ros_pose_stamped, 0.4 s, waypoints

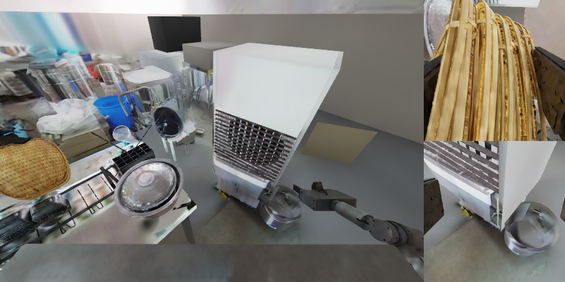R 433 -434 61, 78 1 -63, 1 -100 -1, 78. L 426 613 322, 6 -99 -14, 5 -14 99, 43. Base. Camera 81 0 655, 75 0 -66, 0 -100 1
right_pose: {position: {x: 0.4330, y: -0.4340, z: 0.0608}, orientation: {x: -0.902, y: -0.003, z: -0.431, w: 0.004}}
right_gripper: {position: 0.0780}
left_pose: {position: {x: 0.4256, y: 0.6135, z: 0.3216}, orientation: {x: 0.754, y: 0.039, z: 0.007, w: 0.656}}
left_gripper: {position: 0.0431}
base: {forward: 0.0000, left: 0.0000, turn_left: 0.000}

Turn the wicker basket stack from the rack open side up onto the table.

right_pose: {position: {x: 0.4331, y: -0.4338, z: 0.0603}, orientation: {x: -0.902, y: -0.005, z: -0.432, w: 0.001}}
left_pose: {position: {x: 0.4253, y: 0.6137, z: 0.3210}, orientation: {x: 0.754, y: 0.035, z: 0.011, w: 0.656}}
left_gripper: {position: 0.0003}
base: {forward: -0.0121, left: -0.0056, turn_left: 0.041}
